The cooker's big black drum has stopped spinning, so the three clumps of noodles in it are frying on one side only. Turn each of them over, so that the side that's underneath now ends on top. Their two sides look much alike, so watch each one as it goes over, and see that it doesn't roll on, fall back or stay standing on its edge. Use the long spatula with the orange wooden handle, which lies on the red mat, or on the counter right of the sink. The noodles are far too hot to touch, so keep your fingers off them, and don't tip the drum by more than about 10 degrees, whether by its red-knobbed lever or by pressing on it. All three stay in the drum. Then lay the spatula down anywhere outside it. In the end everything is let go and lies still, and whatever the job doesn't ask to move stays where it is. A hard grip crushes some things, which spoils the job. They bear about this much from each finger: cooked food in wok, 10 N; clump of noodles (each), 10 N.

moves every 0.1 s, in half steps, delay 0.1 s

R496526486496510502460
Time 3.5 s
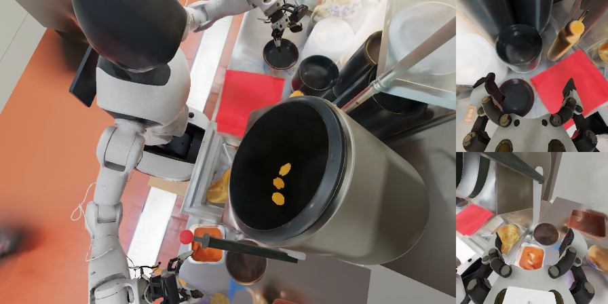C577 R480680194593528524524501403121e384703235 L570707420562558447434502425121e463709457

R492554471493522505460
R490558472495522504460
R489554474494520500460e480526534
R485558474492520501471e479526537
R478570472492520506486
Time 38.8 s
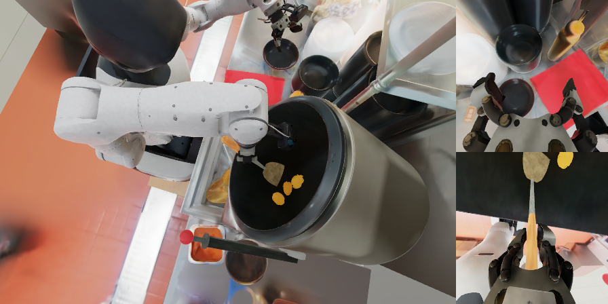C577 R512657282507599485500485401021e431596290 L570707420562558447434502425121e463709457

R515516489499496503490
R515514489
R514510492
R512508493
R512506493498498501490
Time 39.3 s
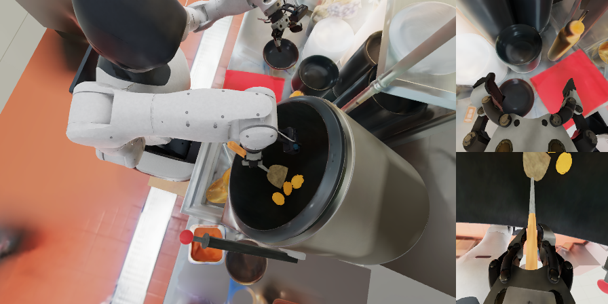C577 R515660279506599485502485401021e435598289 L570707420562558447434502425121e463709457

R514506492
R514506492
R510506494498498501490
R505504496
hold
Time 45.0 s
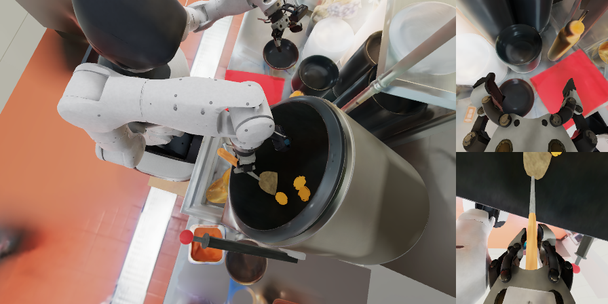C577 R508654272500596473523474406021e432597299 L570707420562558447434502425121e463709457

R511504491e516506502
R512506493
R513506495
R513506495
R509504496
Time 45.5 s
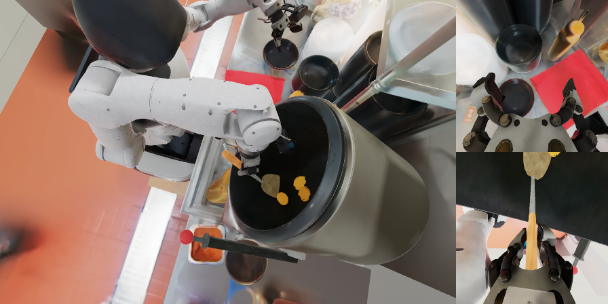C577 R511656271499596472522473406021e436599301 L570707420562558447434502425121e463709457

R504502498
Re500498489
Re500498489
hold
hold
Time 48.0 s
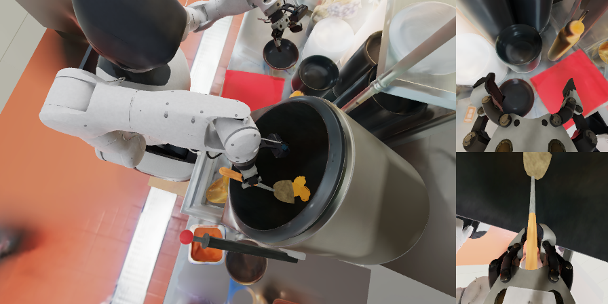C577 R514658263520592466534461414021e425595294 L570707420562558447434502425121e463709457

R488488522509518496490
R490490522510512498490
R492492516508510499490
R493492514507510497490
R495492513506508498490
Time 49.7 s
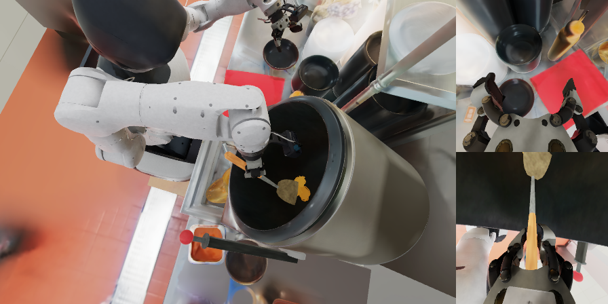C577 R518655268516593468510466407021e432597296 L570707420562558447434502425121e463709457

R549506477488508503490e557520487
R529508492
R522504491496502500490
R523500488494504500490
R523502488494504500490
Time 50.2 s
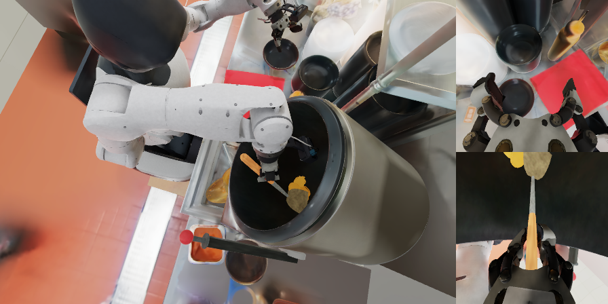C577 R527655264513591461506460409021e442601294 L570707420562558447434502425121e463709457

R520504490494504500490
R515502489
R513502490496502502490e519510488
R513500490496504502490e519510488
R516504496
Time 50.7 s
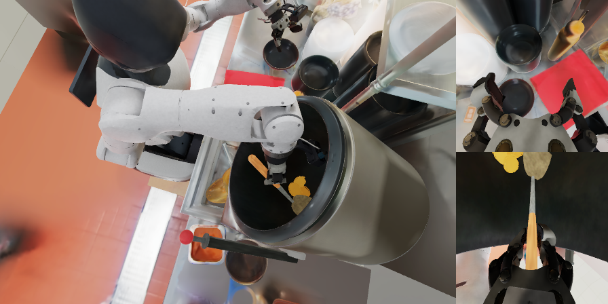C577 R531655262511589456504456410021e447603294 L570707420562558447434502425121e463709457

R513502495498502501490
R507502495
R502500495
R498500496
R498500496
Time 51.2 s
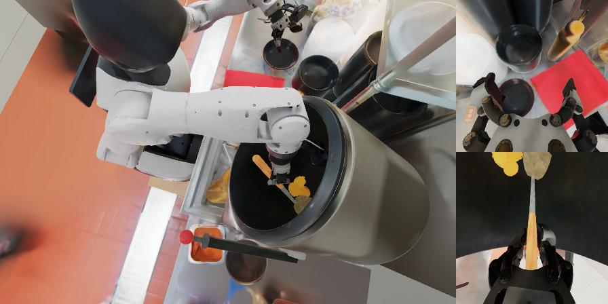C577 R533655262511589456503455411021e450605293 L570707420562558447434502425121e463709457

R498500496
R498500496
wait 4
R487502505502490504490
R477506512503480507490
R472504516505476511490
R470504517505476511490
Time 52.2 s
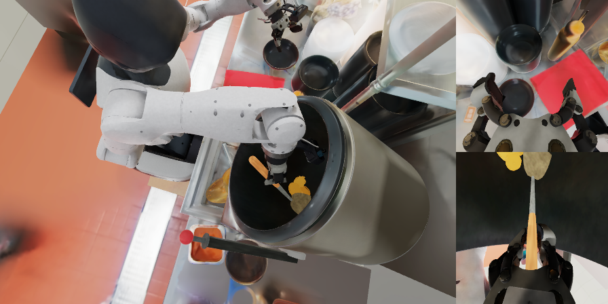C577 R530656263511590457513456411021e448603293 L570707420562558447434502425121e463709457

R484516504506480508490
R501528491506484508490
R503530492504492505490
R500526500
R493508494504502505490
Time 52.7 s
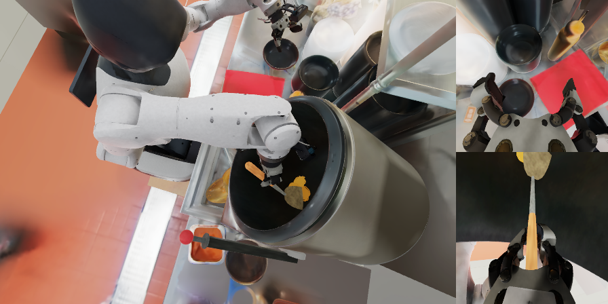C577 R528661262510592461527460413021e445602290 L570707420562558447434502425121e463709457

R486494488508502508490
R484488478510500509490
R482484473511498511490
R482478494506510498490
R482474520502522484490e466482532
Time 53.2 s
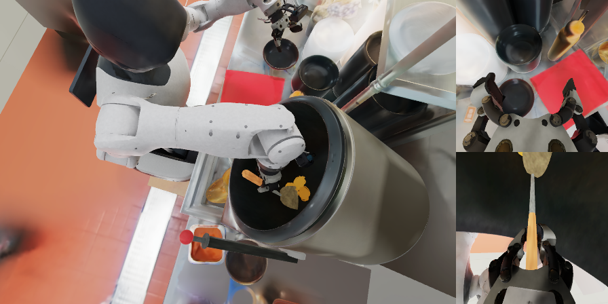C577 R524659259504594466528467410021e446602286 L570707420562558447434502425121e463709457

R499484533501524482490e479490539
R516494528500524485490
R527508528502524488490
R531508528504524488490
R529518529502522490490
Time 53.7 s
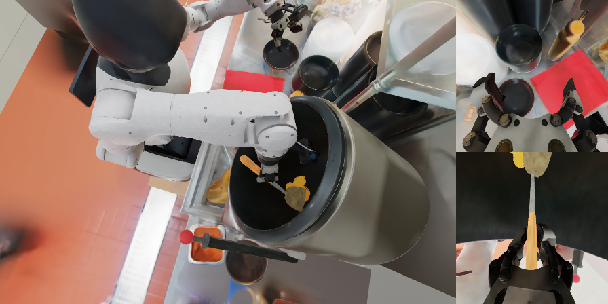C577 R526657266509594467502466406021e444602292 L570707420562558447434502425121e463709457

R528524530503520492490
R528530530504520494490
R529530529501520493490
R517528519500510496490e515508489
R506526508e502500480
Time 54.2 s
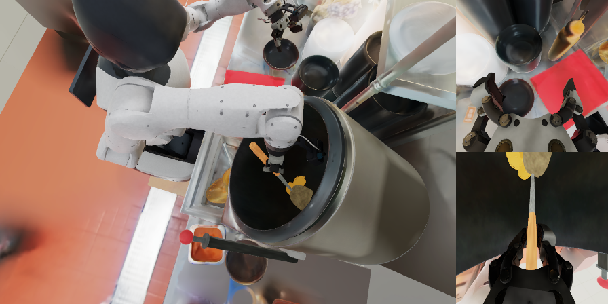C577 R532663273509594466482468407021e450605296 L570707420562558447434502425121e463709457

R492516501503494503490
R485508495500490506490
R484498494499488507490
R482498494499488507490
R476478490503488501490
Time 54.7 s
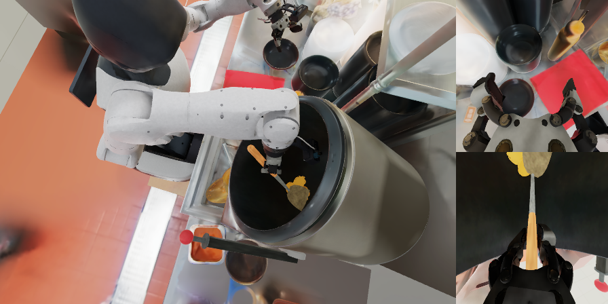C577 R530666272508593465489466407021e448604293 L570707420562558447434502425121e463709457

R471460488505488496490
R455456495503488492490
R439466504503486492490e414466482
R451478507502488495490e434476487
R451480507502488495490
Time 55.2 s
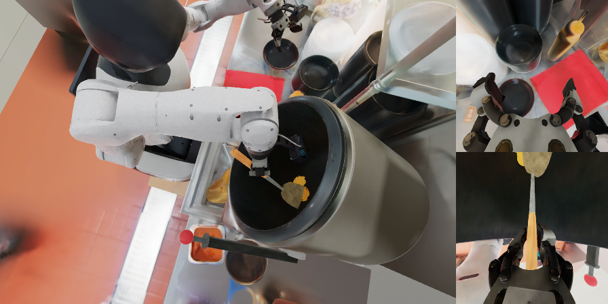C577 R520659270514594468498468405021e435598290 L570707420562558447434502425121e463709457

R438482508502486495490
R450484506502490495490
R451478507502490495490
R441474509501488493490
R454478509501490493490
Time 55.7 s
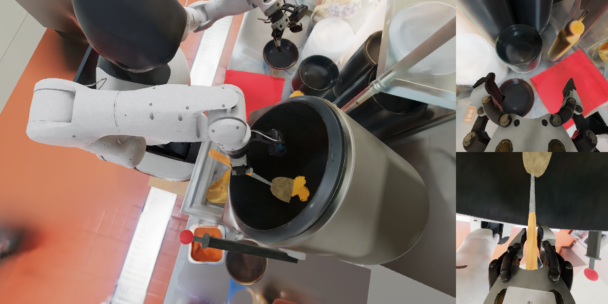C577 R507655271520593470506468405021e418594289 L570707420562558447434502425121e463709457

R456478508502490495490
R452478509502488495490e436504503
R454476509501488493490e435506505
R463484505500492496490
R468490502501494497490
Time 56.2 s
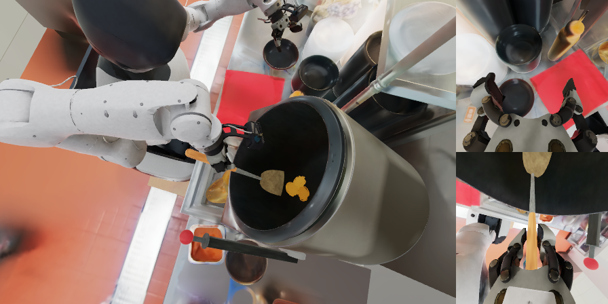C577 R495650272527592473514468406021e402595288 L570707420562558447434502425121e463709457

R473494503501494497490
R479494502
R484494502501496497490
R486496504e479506511
R486496504501496497490e478506516
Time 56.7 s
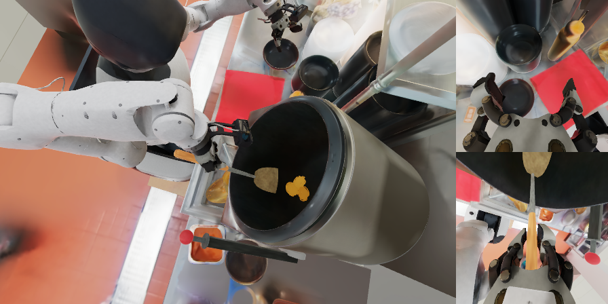C577 R489649272529592474517468407021e395596288 L570707420562558447434502425121e463709457

R486496502
R486496502
R493496503
R497498503
hold
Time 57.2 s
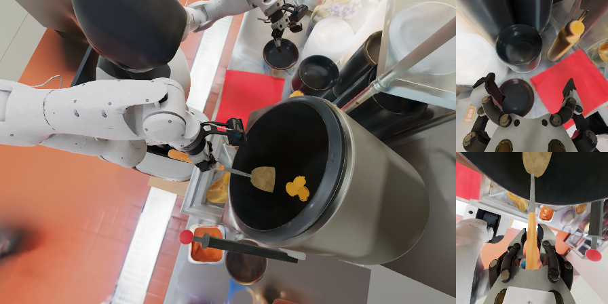C577 R486649272530592474517468407021e390598289 L570707420562558447434502425121e463709457

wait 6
R471496499501496491490
R443490498500494480490
R429486497501496476490
R449490497501498482490
R450492495499498483490
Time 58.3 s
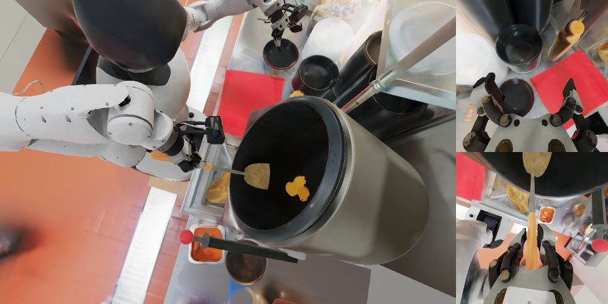C577 R476647272541588476517467407021e375605288 L570707420562558447434502425121e463709457

R439490493500496480490
R430488493502496478490
R450490495501498482490e437566505
R451492492499496483490e443570509
R438492487501498482490
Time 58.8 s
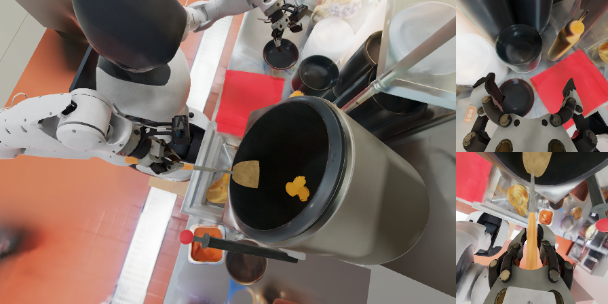C577 R462646271555581478515465407021e356622286 L570707420562558447434502425121e463709457

R429490486502498480490
R453492491501498482490
R455494486500498485490
R441498477500498485490e468592518
R434496476502498480490e470604528
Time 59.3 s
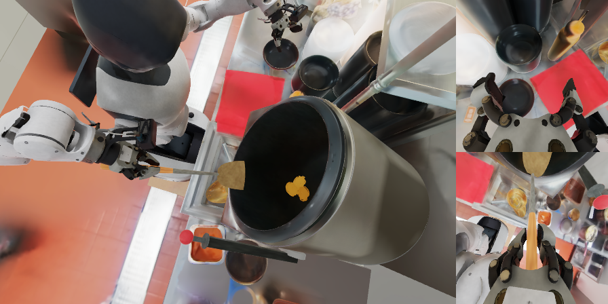C577 R448645267565573480512464407021e345643285 L570707420562558447434502425121e463709457

R453496481502500484490
R459504474504500488490
R450512463504502488490e493564529
R445512458505502485490e496566543
R461508469504504490490
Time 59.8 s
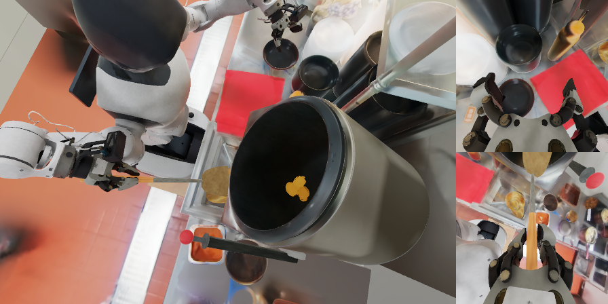C577 R435647260574565483510464407021e341662290 L570707420562558447434502425121e463709457

R472516464504504494490
R473530451505506496490e503520533
R471536445507508495490e504520535
R480526463506506498490
R490532465504506498490
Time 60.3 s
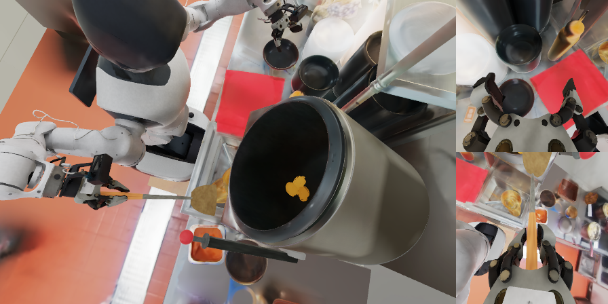C577 R427653249576563482505467406021e341670297 L570707420562558447434502425121e463709457

R492544456504508498490e503510518
R495552452506508498490e502508521
R494538466506508500490
R497538471504506498490
R497548462503508497490
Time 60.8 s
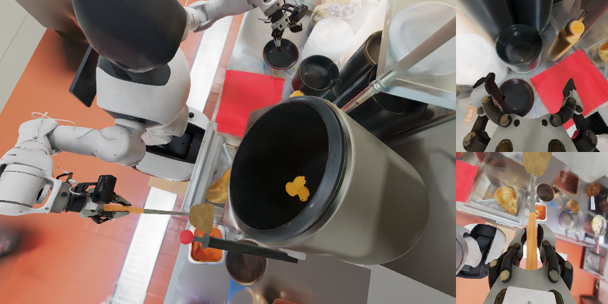C577 R425663239575563478498470405021e342673299 L570707420562558447434502425121e463709457

R501556461505508496490e505528507
R503538475505506496490e504508514
R498544475503506497490
R496554465502508495490
R500558463503510492490e513552505
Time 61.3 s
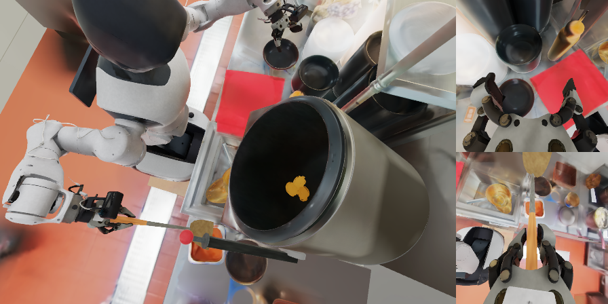C577 R424676229574562474490471405021e343680299 L570707420562558447434502425121e463709457

R503538477501506493490e508528510
R500542478501506493490
R495554467501508491490
R496560465502508488490
R499538477502506490490
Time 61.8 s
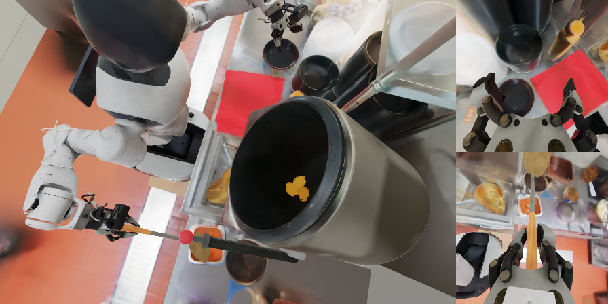C577 R423689221575558469482472406021e347693300 L570707420562558447434502425121e463709457

R498538475502508488490e521538509
R495550463500508489490e528548510
R495560461502508488490
R498540475501506491490
R499538472500506489490
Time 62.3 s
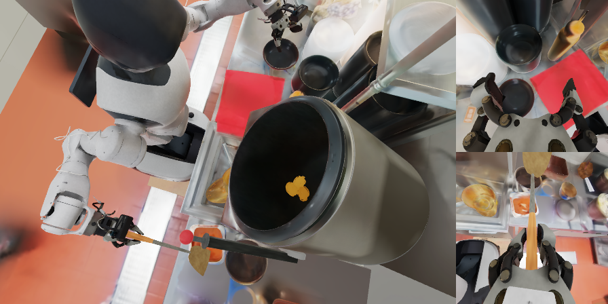C577 R422702213577552464475473407021e354706300 L570707420562558447434502425121e463709457

R497548462498506490490
R499556457499508487490e544550497
R503536471500506489490e515516505
R503538471501504491490
R500548459500504494490
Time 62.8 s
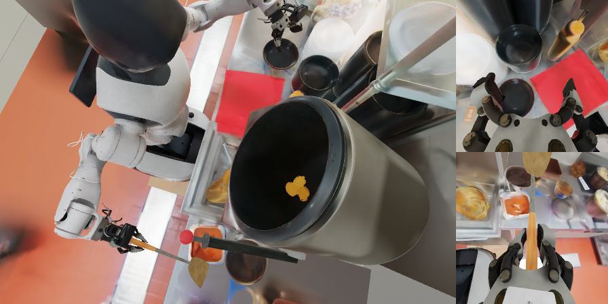C577 R422712204579545458467473409021e362716300 L570707420562558447434502425121e463709457

R499562455500504496490
R502538469
R506536467501502497490
R511540454497504497490e507512471
R515546448e511516465
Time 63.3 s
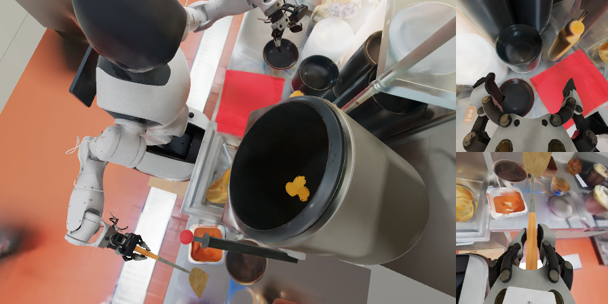C577 R422724193579542455463473411021e361716297 L570707420562558447434502425121e463709457

R511532465
R513528460497500499490
R520532448e497498458
R524538442497502499490e490490450
R515530463
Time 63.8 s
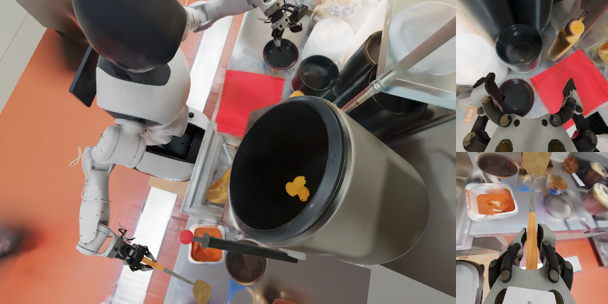C577 R426733181578540453462471412021e363718288 L570707420562558447434502425121e463709457

R517528463498500505490
R524528449496500506490e489480444
R530530442498498505490e483468433
R519526464499496507490
R520522459499498507490
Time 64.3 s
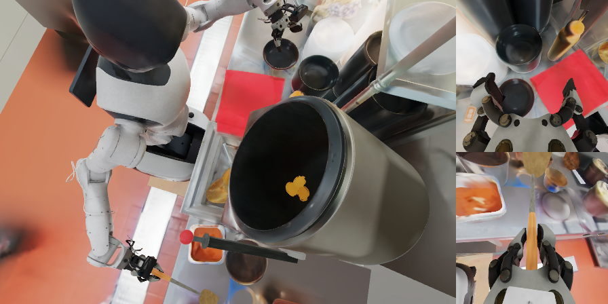C577 R431741169577543452463468413021e362714275 L570707420562558447434502425121e463709457

R528524447497500508490e496470434
R535524440497498508490e498462423
R526522463499496509490
R517536473
R519554477
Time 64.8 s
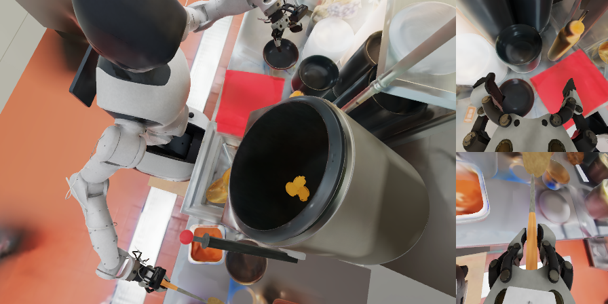C577 R437748158574547452466464413021e363710262 L570707420562558447434502425121e463709457

R518566482e517496467
R512538488e505488476
R506536493
R505538491
R504540494
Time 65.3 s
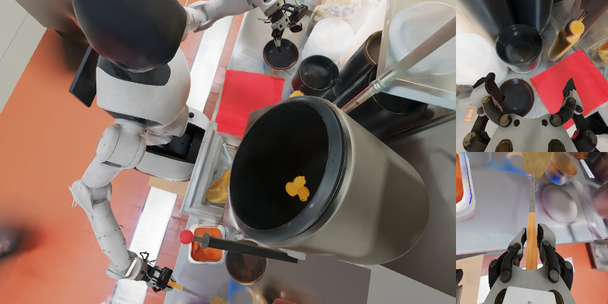C577 R440760155574547452466464413021e366710257 L570707420562558447434502425121e463709457

R507528495
R505522496
R503518497
R501514497
R501512497
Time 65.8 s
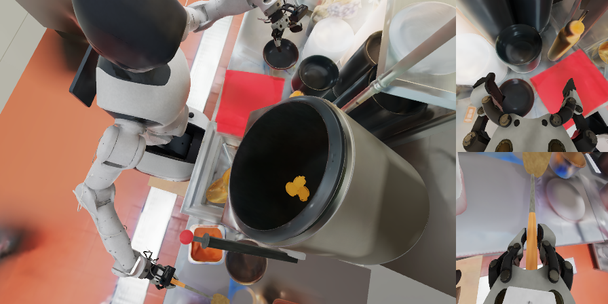C577 R441767154574547452466465413021e369711255 L570707420562558447434502425121e463709457

R501512497
R501512497
R502510499
R502504499
hold
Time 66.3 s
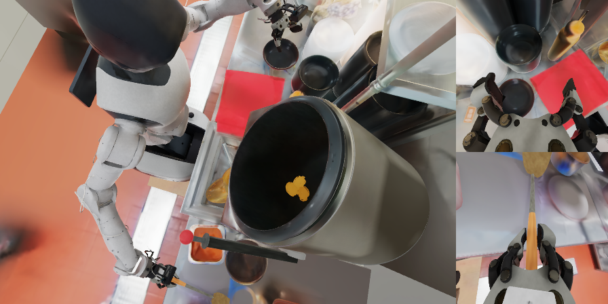C577 R441770154574547452466465413021e370712254 L570707420562558447434502425121e463709457

hold
hold
R497502499500500500526
R497502499500500500526
R500500500500500500521
hold
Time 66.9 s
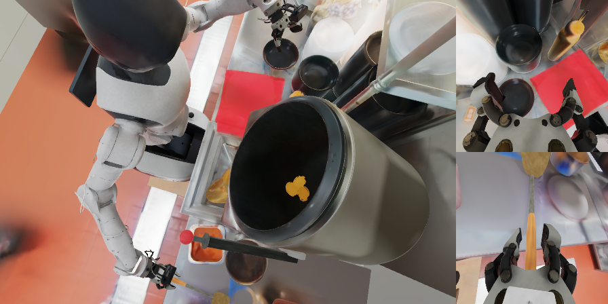C577 R441770154574546452466464413043e370712254 L570707420562558447434502425121e463709457

hold
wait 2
R494458502500500500509
R491416504500500500509
R480386504498500501517
R472384510498500501513
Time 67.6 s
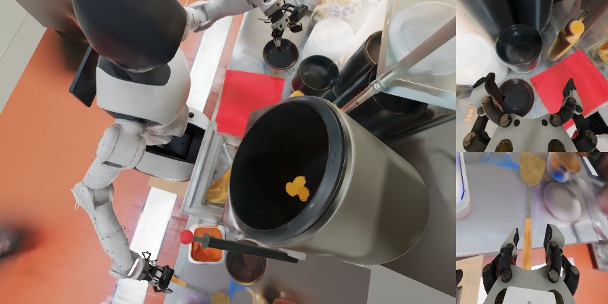C577 R440760155574547452466465413056e367710256 L570707420562558447434502425121e463709457

R477430507498500501508
R488478503e483480501
R494502502e490484498
hold
hold
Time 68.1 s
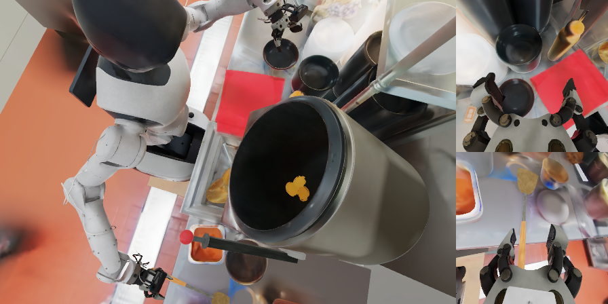C577 R437748155574547452466464413066e361705258 L570707420562558447434502425121e463709457

hold
hold
hold
hold
hold
